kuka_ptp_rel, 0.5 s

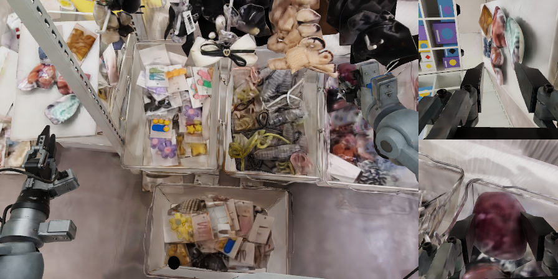R joints -13 32 -45 98 71 -22 27, 627 -246 208, 78 12 -62, 30 -93 19, 46. L joints 75 12 33 -125 -15 26 -68, 363 439 295, 96 12 -25, -25 -3 -97, 32. Camera 103 64 1082, 34 3 -94, 10 -100 0

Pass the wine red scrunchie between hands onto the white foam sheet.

R: PTP_REL {A1 -0.61, A2 -4.04, A3 -1.78, A4 5.72, A5 -4.26, A6 2.17, A7 -8.80}
R: GRIP(2.6)
L: PTP_REL {A1 5.87, A2 5.76, A3 6.00, A4 -1.41, A5 11.27, A6 -2.97, A7 -2.83}
L: GRIP(45.7)
